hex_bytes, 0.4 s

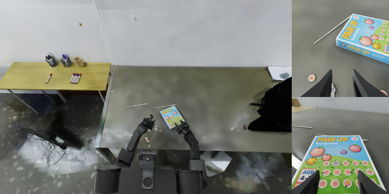R 257 1264 581, -41 17 89, 91 1 42, 53. L 39 1229 592, 55 47 69, 77 3 -63, 29. Camera 1330, -2 83 56, 100 2 0

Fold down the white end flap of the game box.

7C480580F80080080074A9259A2A0267F79F8DEE62
